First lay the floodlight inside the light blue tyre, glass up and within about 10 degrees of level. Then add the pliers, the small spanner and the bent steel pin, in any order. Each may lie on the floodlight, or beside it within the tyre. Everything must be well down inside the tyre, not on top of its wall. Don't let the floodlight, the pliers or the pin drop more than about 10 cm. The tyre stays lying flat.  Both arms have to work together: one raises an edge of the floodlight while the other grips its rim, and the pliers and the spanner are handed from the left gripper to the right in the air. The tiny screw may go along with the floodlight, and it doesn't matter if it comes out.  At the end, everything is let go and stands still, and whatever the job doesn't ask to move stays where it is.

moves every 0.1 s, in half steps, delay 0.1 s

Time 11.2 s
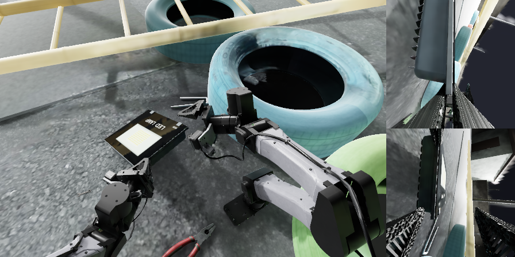C552 R491636353410535526471407524094 L463641330519523595472408528010

R489540510510516511500 L503494499
R471518522510514511500 L503494499
R453496532510512511500 L503494499
R448496537506512510500 L503494499
R448498537504512509500 L503494499
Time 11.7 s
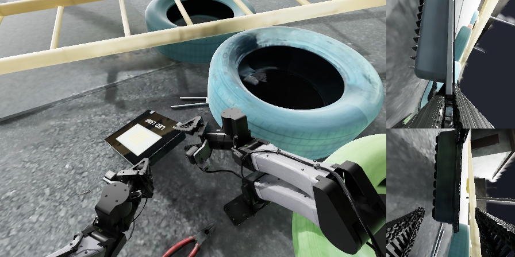C552 R485646352410533528473407523094 L463641330519523595472408528010

R448496537506510510500 L503496499
R452508525500506504500 L502494501
R455512517497502501500 L502496501
R469498517 L502496501
R478480522503506507500 L502494501
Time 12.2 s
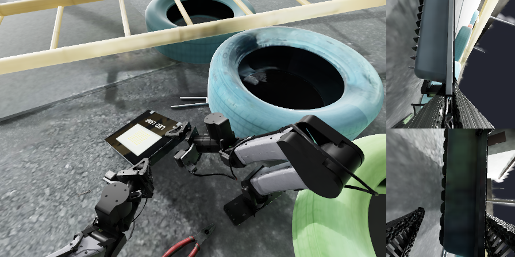C552 R478655352411539525468409528094 L463641330519523595472408528010

R486474524504506509500 L502494501
R487474522502506508500 L502496501
R489478519501506505460 L502496501
R489478519501506505460 L502496501
R492486514501504503460 L500496500
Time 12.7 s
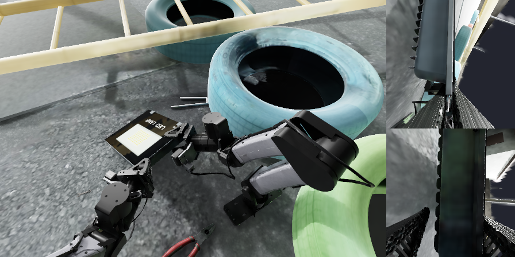C552 R476651354410535527472407525059 L463641330520523595472408528010

R499502506496504500460 L500496500
R499502506496504500460 L500496500
R499502506496504500460 L500496500
R500502504 L500496500
R499502506 L500496500
R499502506 L500496500
R499502506 L500496500
R500502504 L500496500
R500502504 L500496500
R500502504 L500496500
R499502506 L500496500
R499502506 L500496500
R500502504 L500496500
R500502504 L502496501
R500502504 L500496500
R500502504 L500496500
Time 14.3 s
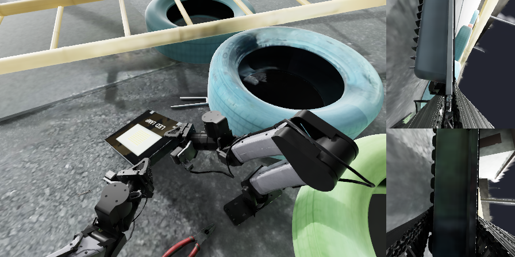C552 R476651354410535527472407526059 L463641330520523595472408528010

R500502504 L498506499497498501538
R500502504 L495518497492498502538
R500502504 L481534470484494511526
R500502504 L460578442466486526500
R500502504 L457600412457490542540
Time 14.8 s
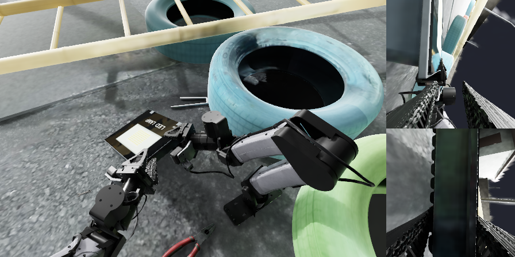C552 R476651354410535527472407526059 L467628328528506596463409517047

R500502504 L454630398446494556540
R493480512489502491490 L458650410439502575528
R484458519482500483490 L463662425438508593508
R481436521476500474490 L470674438436514608504
R483422518474500473490 L475662441439520615500
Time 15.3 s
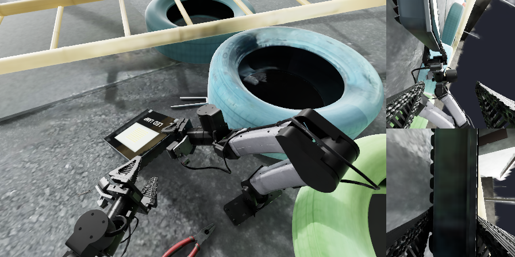C552 R473648357413541525467411532058 L468625314536510593475405520093

R494402510482500480490 L475638441446524614500
R501382505490500489490 L473630440450526612500
R512356512501508498490 L468630437452528611500
R518324520510514506490 L464628435453530610500
R523294532521520515490 L461626433456534609500
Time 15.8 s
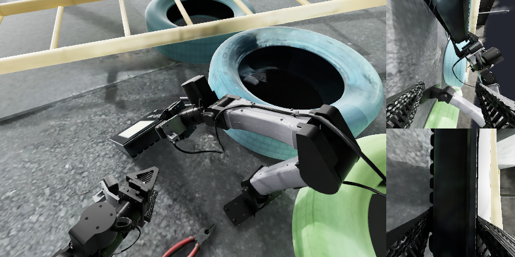C552 R474637360427566521453431555058 L474629307546535582523407527093

R523264544531522523490 L459624432459538608500
R521236550540524531490 L458624431459540608500
R515208553549524539490 L454628429460542611500
R509196552555522544490 L453624426461544609500
R509196547555520544490 L447618424464546607500
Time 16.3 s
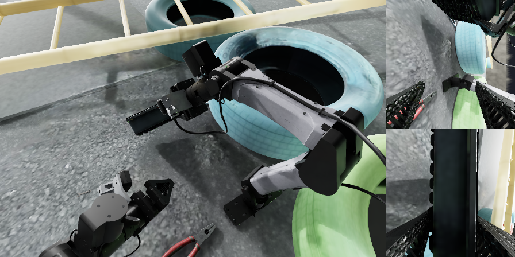C552 R485614366445576534460440569058 L480632301550554567561422517093

R521214550553524543490 L444614422465548605500
R537234552551528540490 L441610423466550603500
R570270567550536534490 L439610422468552602500
R595292582550542530490 L435606422469554600500
R615316592553546524490 L430604421469558600500
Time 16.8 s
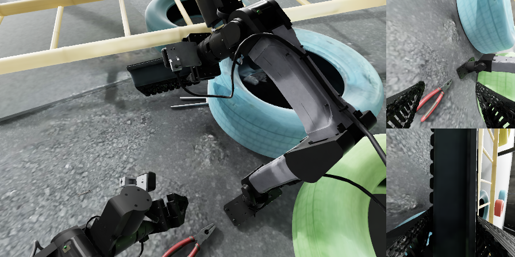C552 R498586374454573550481437575058 L486638294548573549584447496093

R625330595557546522490 L427598419470560598500
R630344587561544518490 L427594419471562597500
R632348576564542514490 L423592417472564595500
R632354564568540510490 L419592417472566595500
R643364561566542502490 L415588419471568592500
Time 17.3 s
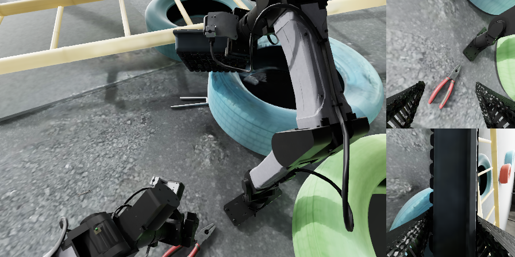C552 R528581387479575563513438578058 L491644286542586530588470464093

R652376553565544497490 L413584420471568592500
R655382545565542492490 L410580421470570589500
R663398546558544488490 L409576423470570589500
R669412552552544487490 L405572425473568589500
R656416562547536488490 L406562435476554583500
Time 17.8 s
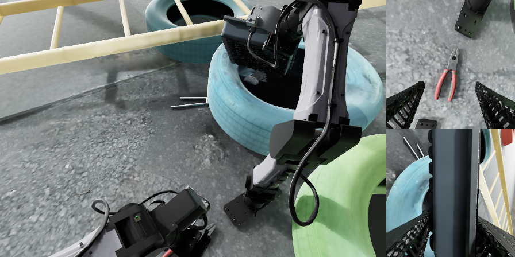C552 R562584388505577564544441567058 L497652279530595511573485433093

R634420572543526491490 L404554446478542576500
R593408574547512491490 L395542458482526569500
R564386568555502486490 L387536463485518565500
R528364554561492480490 L382532465486514564500
R507352546565486476490 L382532465487512562500
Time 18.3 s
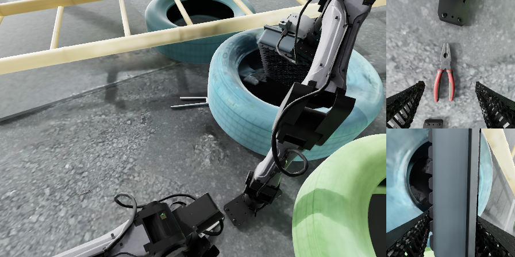C552 R583594392515585551563453562058 L500655276525597506564488424093

R498352543565482476490 L380532466487510562500
R498360543563482477490 L380532466486510564500
R498360543563482477490 L382530467485508561500
R498360543563482477490 L389524467488506556500
R500366544561482476490 L398514468488502548500
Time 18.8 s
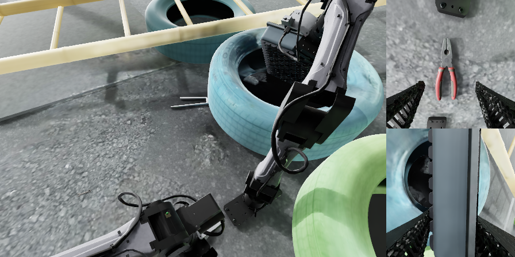C552 R583591393515584553563451560058 L497657276519598504561492421093

R499380541555484477490 L408510466489500542500
R502396540550486479490 L417508467486498536500
R507410544546490481490 L429506467486498531500
R515424549541494482490 L439506466485498526500
R523440551534498485490 L448504469487500522500
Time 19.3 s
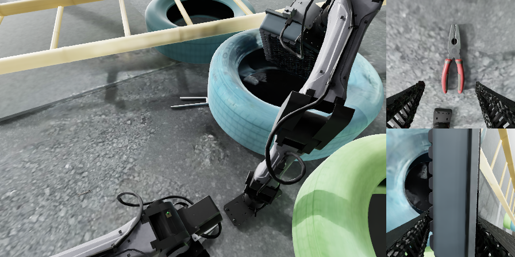C552 R579581392513575564556441558058 L491659275507600504561499421093

R528454551529500487490 L458504473489498519500
R528462547524502487490 L465502477491498515500
R526466543522502487490 L474502482491498511500
R521470538518502490490 L479500488493498508500
R519476535517502491490 L488500493495498504500
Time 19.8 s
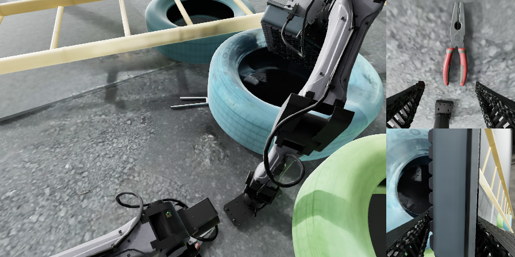C552 R581578394515571569555436554058 L486659272500600500561500421093

R517480531514502492490 L496500495
R518480529514502492490
R518480529514502492490
R518480529514502492490
R518480529514502492490
R518480529514502492490
R518480529514502492490
R516480528514502492490
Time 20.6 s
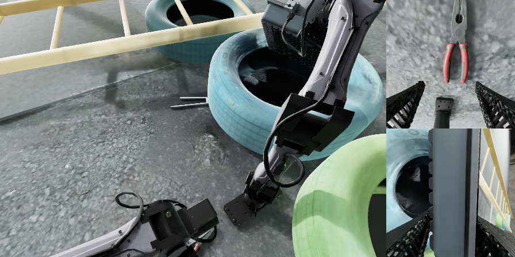C552 R581578394515571569555436554058 L485659272498600499561500421093

R516478528514502492490
R516474528514502492490
R514470527516502493490
R513468524517500491490
R512462523518500492490
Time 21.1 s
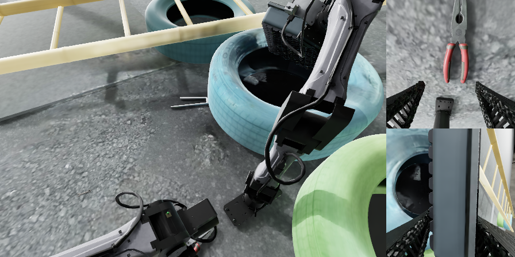C552 R582580395515572567555437555058 L485659272498600499561500421093

R510460522520500491490
R508460521520500491490
R500500500500500500490 L500500500
R500500500
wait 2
R502494504
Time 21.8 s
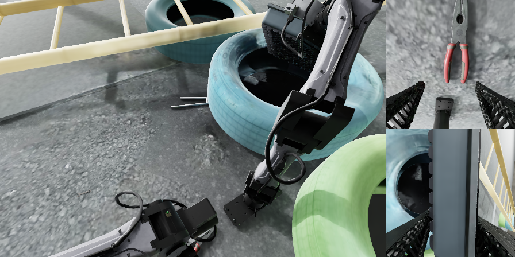C552 R581581394515574566556439556058 L485659272498600499561500421093

R503492507
R505492508
R505492508
R518498529515498490490
R532506552526496483490
R543536561527496481490
R542544558531494479490
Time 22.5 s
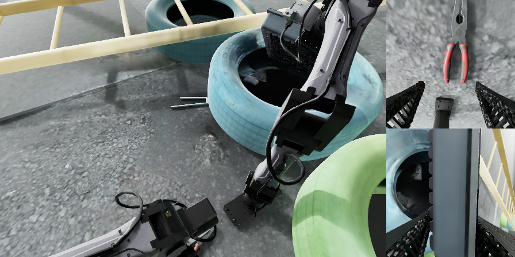C552 R584591398514575565557440556058 L485659272499600499561500421093

R536554538525494482490
R528560519520496486490
R518514513523494485490
R509470512525494485490
R505434515529492482490
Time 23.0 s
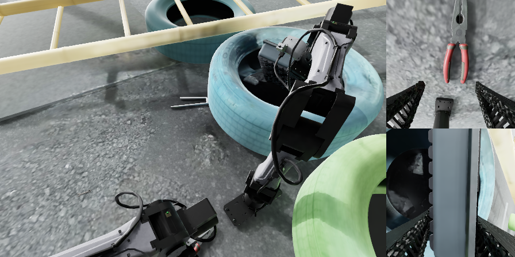C552 R588614400514579559558445560058 L485659272499600499561500421093

R505422519532492482490
R503428514528492484490
R499436509524494487490
R500444507522494490490
R501456510518496492490
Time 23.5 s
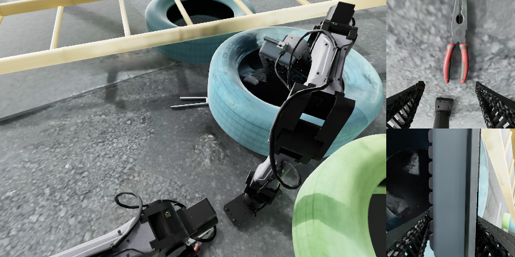C552 R588609401516574565555439557058 L485659272499600499561500421093

R504472516515496495490
R508484521510498494490
R511490521509500496490
R514490520508500495490
R513490522508500495490
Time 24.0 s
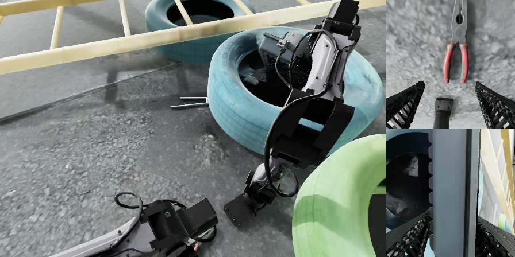C552 R587606400515572568553436556058 L485659272499600499561500421093

R513488522509500496490
R513488522509500496490
R511488521509500496490
R511488521509502493490
R511488521509500493490
R511488521509500493490
R528496542519500488490 L517524494503498495500
R546504564529500482490 L537546489507496488500
R557534573530500481490 L534560485506498490500
